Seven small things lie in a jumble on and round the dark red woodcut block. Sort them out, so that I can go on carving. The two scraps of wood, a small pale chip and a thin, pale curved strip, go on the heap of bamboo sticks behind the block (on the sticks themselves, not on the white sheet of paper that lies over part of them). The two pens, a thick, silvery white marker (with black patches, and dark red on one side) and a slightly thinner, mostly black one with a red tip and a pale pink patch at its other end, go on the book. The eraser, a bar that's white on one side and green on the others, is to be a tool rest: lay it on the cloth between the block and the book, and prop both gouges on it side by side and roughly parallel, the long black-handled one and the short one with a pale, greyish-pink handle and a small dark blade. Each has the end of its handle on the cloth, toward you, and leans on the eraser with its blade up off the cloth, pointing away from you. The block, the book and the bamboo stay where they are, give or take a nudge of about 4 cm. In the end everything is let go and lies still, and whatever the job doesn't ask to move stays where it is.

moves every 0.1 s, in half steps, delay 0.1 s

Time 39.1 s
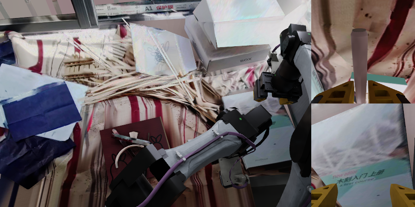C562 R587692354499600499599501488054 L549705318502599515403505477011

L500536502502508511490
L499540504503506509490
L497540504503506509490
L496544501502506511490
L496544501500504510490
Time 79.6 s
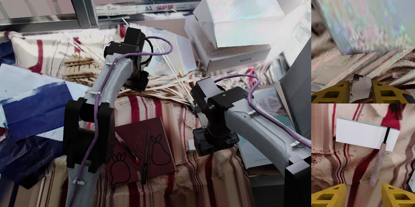C562 R541697318501600498595500530035 L486710378505597524594504466020

R496496501 L491498517505494497490
R498496502 L489498514505494497490
R498496502 L489498514505494497490
L489496514505494497490
L489496516507494497490
R498498502 L489496516507494497490
L489496516505494497490
L489496514505494497490
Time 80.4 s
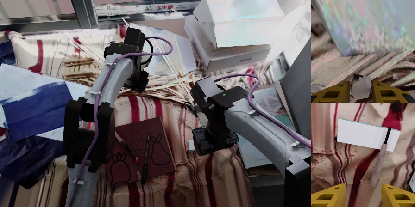C562 R540697318500600497595501530035 L486710378505597524594504466020

L489496514505494497490
L489496514505494497514
L489496514505494497512
L489496514505494497509
L491496515505494497500
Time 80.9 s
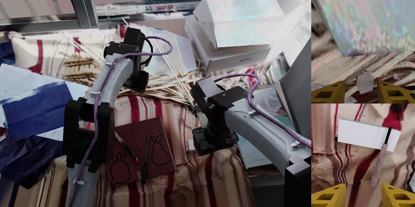C562 R540697318500600497595501530035 L485710379505597524594504467031

L496496512504496499500
L498498510
R479498494500504500500 L500478502
R460498487500506500500 L499458496
R435498479500512500500 L490438484
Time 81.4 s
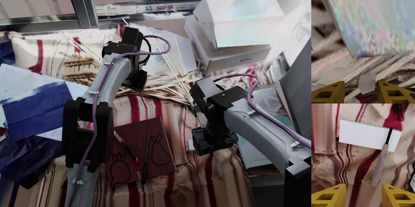C562 R538696318500600498595501530035 L485710379505597525595503468031

R426502471496520499500 L482416475
R422506471494526499500 L462408459502498500500
R424514471492532497500 L444402448500500500500
R426522469491534494500 L433412442
R427524465489536494500 L431428442500504502500
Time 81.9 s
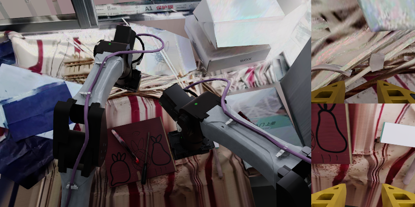C562 R522693314497600501597503524035 L478704375504597525596503471031

R426522467491536494500 L435444438498506502500
R426522469491536492500 L441450441498508502500
R432526470491534492500 L441450443500508500500
R438530471491532490500 L440448445502508500500
R449536475491528490500 L440446447502508500500
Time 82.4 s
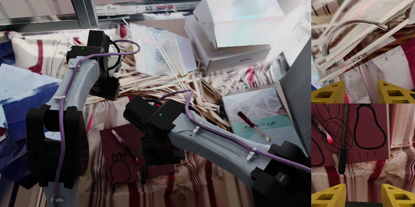C562 R504693308495600500600505508035 L463700364501598518596504473031

R457538479491524490500 L441446452504510499500
R468544483491522490500 L443448452504510499500
R476548486493518491500 L442452448502510500500
R486552489493514491500 L442452448502510500500
R489552494495512493500 L444454446502510500500
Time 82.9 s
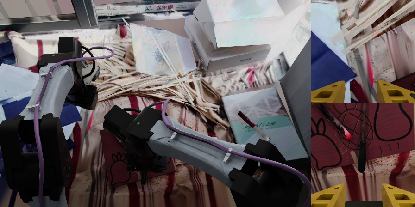C562 R496696304497600497600503496035 L446697354499599516596505474031

R492552501497508493500 L444454444502512500500
R493552503499506496500 L444454444502512500500
R496552501499504496500 L448456447500512500500
R500552500499502494500 L454458448500510500500
R505552497497502493500 L479464456498510498500
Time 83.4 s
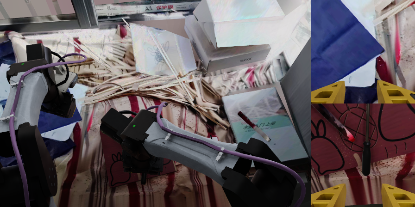C562 R494698304496600498600504493035 L433694347497599516596507474031

R509552495495502491500 L487466455498512498500
R511550496495502491500 L489466458498512498500
R509548495495502491500 L494468461499510496500
R511546494495502491500 L492466462499508496500
R511546494496502489500 L496466463499508496500
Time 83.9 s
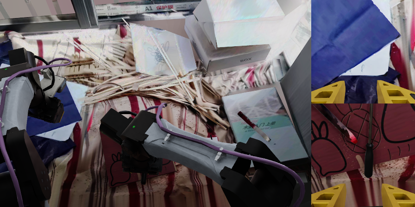C562 R493699305495600499600505493035 L426694343497599515596507473031

R511546494496502489500 L500468464499508496500
R511546494496502489500 L502468464499508496500
R511546494496500489500 L504468466499508496500
R511546494496500489500 L504468466499506496500
R511546494495500491500 L504468466499506496500
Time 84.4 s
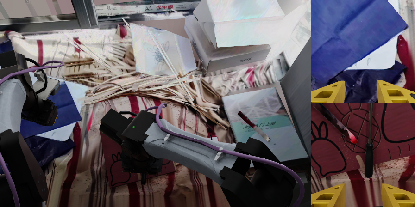C562 R493699305495600498600505492035 L422693341497599514596507472031

R511544494495500491500 L504468466499506496500
R511544494495500491500 L507468469499506496500
R511544494495500491500 L513470472499508496500
R511544494495500491500 L516470474501508496500
R511544494495500491500 L518470477501506496500
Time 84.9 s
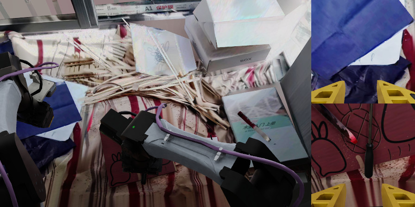C562 R493700305495600498600505492035 L420693339496599513596507472031

R511538496495500491500 L518470477501506496500
R506524499499500494500 L517470481501506496500
R502508502 L517470481501506496500
L518470479501506496500
L517470481501506496500
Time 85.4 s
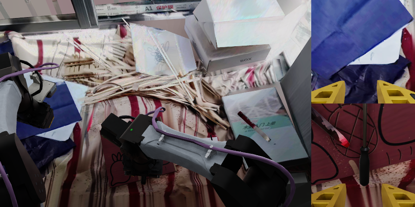C562 R494705304499600496600501492035 L420693339496599513596507472031

L517470481501506496500
L517470481501506496500
L518470479501506496500
L518470479501506496500
L515472482
L513480484
L513486484
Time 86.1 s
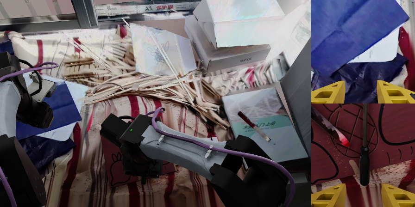C562 R494705304499600496600501492035 L421691338497599514595507471031

L512484486
L512484486
L512486486
L512484486
L512484486
L512484486
L512486486
L512484486
L510486488
L510488489
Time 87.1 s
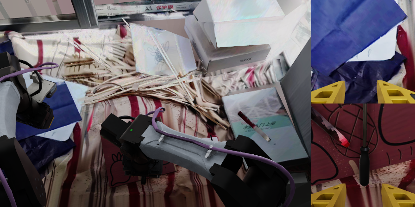C562 R494705304499600496600501492035 L421690337497599514595507470031

L508490491
L508490491
L508490491
L508490491
L508490491
L507490493
L505494495
L505498497
hold
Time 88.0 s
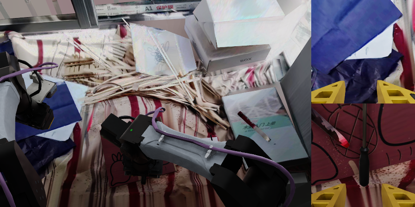C562 R495705304499600496600501492035 L422689336498599514595506469031

hold
R501510496500500500510
R501520494500500500510
R499526494500500500505
R494526499
R493520503
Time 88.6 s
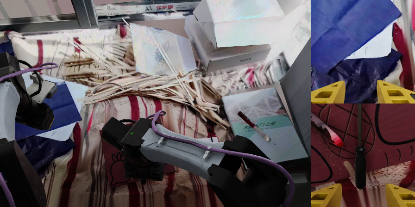C562 R495707302500600496600500493045 L422689336498599514595506469031

R493518505
R495516503
R495514503
R498514502
R495514503
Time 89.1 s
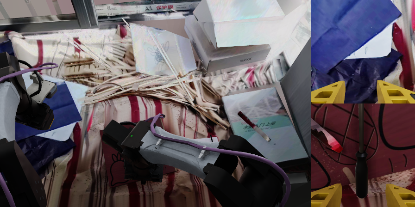C562 R495710303500600496600500492045 L422689336498599514595506469031

R495516503
R498516502
R498512502
R498506502
R495504503
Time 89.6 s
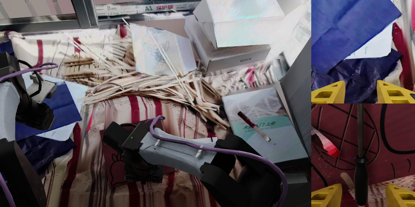C562 R495713303500600496600500492045 L422689336498599514595506469031

R498502502
R498502502
R498502502
R498502502
hold
R498502502
R498502502
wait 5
R500500502500502500492
R500500502500502500492
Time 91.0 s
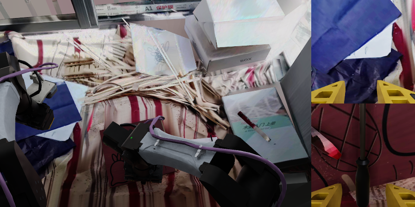C562 R495713303499600496600500492043 L422689336499599514595506469031

R500500502500500500484
R498498502500500500484
R498498502500500500484
R498498502500500500485
R500498502500500500487
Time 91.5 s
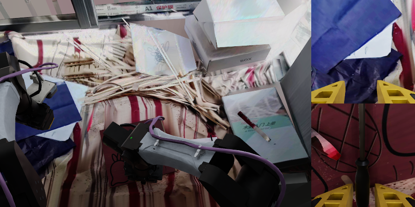C562 R495713303500600496600500492017 L422689336499599514595506469031

R500498500500500500490
R500498502500500500490
R500498500500500500495
R500498500500500500495
R500476500500500500495
